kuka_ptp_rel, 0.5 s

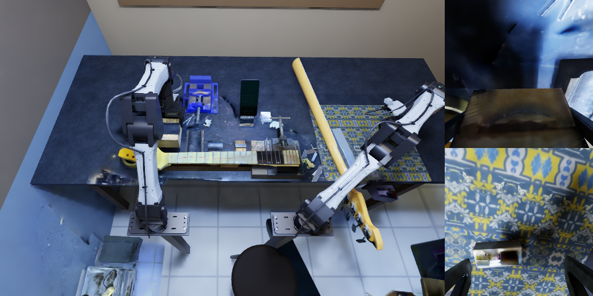R joints -49 153 155 -85 -1 -64, 345 -644 76, 9 -7 -99, 25 -96 9, 89. L joints -2 129 112 -90 1 -1, 369 237 88, -28 0 -96, -1 -100 1, 86. Camera -178 38 873, 49 -1 -87, 0 -100 1

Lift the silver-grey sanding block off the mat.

R: PTP_REL {A1 -0.07, A2 -0.25, A3 -0.37, A4 0.16, A5 -0.10, A6 0.09}
R: GRIP(87.2)
L: PTP_REL {A1 0.02, A2 -0.07, A3 -0.14, A4 0.10, A5 0.00, A6 0.01}
L: GRIP(67.3)
